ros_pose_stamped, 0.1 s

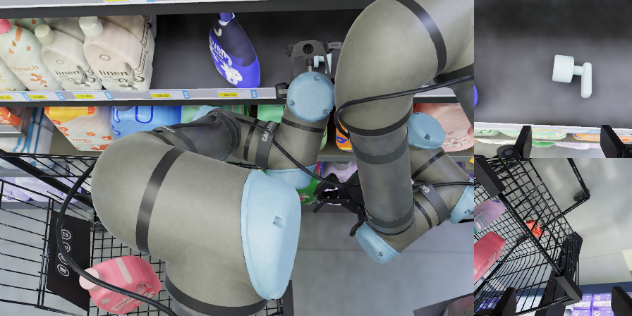R 312 -179 -318, -13 53 -84, -69 -66 -30, 87. L 571 -217 -187, 53 -21 -82, -27 -96 7, 66. Camera 4 -7 860, 40 -1 -92, -27 -96 -10
right_pose: {position: {x: 0.3119, y: -0.1791, z: -0.3176}, orientation: {x: -0.895, y: 0.344, z: 0.164, w: 0.231}}
right_gripper: {position: 0.0873}
left_pose: {position: {x: 0.5707, y: -0.2166, z: -0.1867}, orientation: {x: 0.947, y: -0.120, z: 0.288, w: 0.073}}
left_gripper: {position: 0.0662}

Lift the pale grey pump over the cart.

right_pose: {position: {x: 0.3049, y: -0.2041, z: -0.3109}, orientation: {x: -0.872, y: 0.411, z: 0.164, w: 0.211}}
right_gripper: {position: 0.0876}
left_pose: {position: {x: 0.5785, y: -0.2514, z: -0.1807}, orientation: {x: 0.931, y: -0.174, z: 0.315, w: 0.059}}
